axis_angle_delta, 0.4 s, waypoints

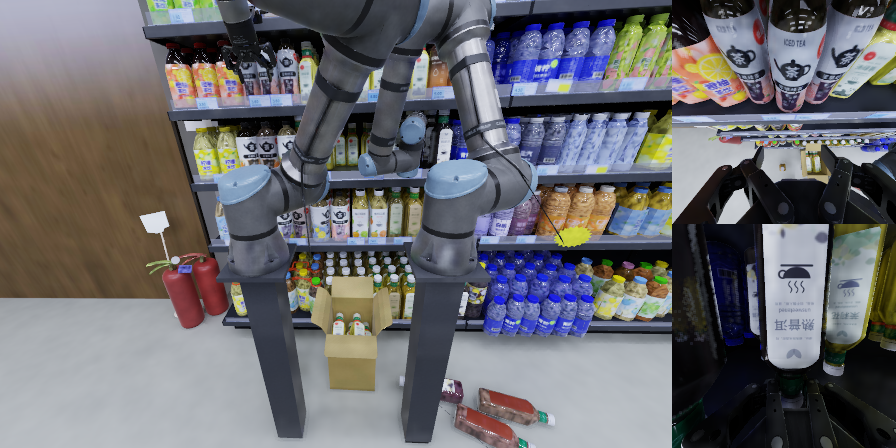R 609 -282 169, 96 -27 6, 27 96 0, 31. L 376 287 310, 49 -1 -87, -1 -100 0, 88. Camera -561 -11 256, 90 6 -43, 5 -100 -4

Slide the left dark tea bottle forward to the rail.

right position: -7.7 1.0 0.0; rotation: 0.10 0.37 0.92 5.3; gripper: 1.5
